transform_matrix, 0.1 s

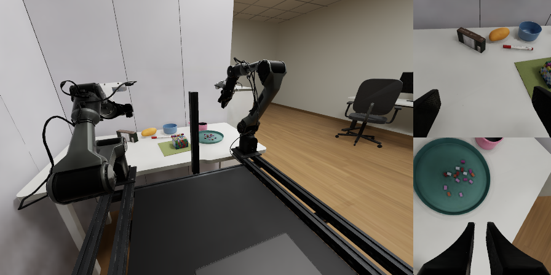R 257 -298 248, 44 0 -90, 49 -84 24, 13. L 111 288 272, 86 -9 -51, -7 -100 5, 100. Camera -613 165 442, 85 -34 -39, -37 -93 0
right matrix: 0.754 0.487 0.440 0.257 0.541 -0.841 0.003 -0.298 0.372 0.236 -0.898 0.248; gripper: 0.013
left matrix: 0.509 -0.071 0.858 0.111 0.008 -0.996 -0.087 0.288 0.861 0.051 -0.507 0.272; gripper: 0.100

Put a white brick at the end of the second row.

right matrix: 0.711 0.593 0.378 0.288 0.637 -0.771 0.010 -0.287 0.297 0.234 -0.926 0.229; gripper: 0.012
